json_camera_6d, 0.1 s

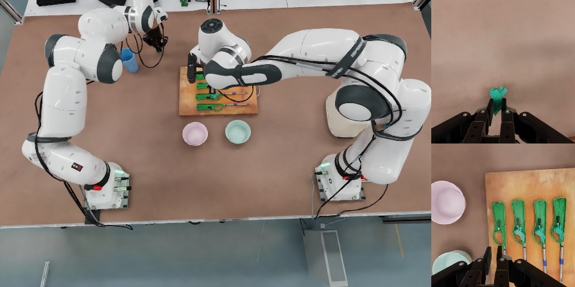R -14 -235 1051, -1 34 94, 0 -94 34, 13. L -309 -517 1303, 2 31 95, 99 11 -6, 16. Camera 1098, -1 -33 -94
{"right": {"position": [-0.014, -0.235, 1.051], "rotation": [-1.000, 0.000, -0.009, -0.003, -0.940, 0.341], "gripper": 0.013}, "left": {"position": [-0.309, -0.517, 1.303], "rotation": [0.124, -0.943, 0.309, 0.992, 0.111, -0.061], "gripper": 0.016}}

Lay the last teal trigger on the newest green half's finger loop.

{"right": {"position": [0.092, -0.251, 1.008], "rotation": [-0.992, -0.115, 0.057, 0.127, -0.936, 0.328], "gripper": 0.054}, "left": {"position": [-0.270, -0.486, 1.223], "rotation": [-0.167, -0.929, 0.331, 0.986, -0.163, 0.041], "gripper": 0.000}}
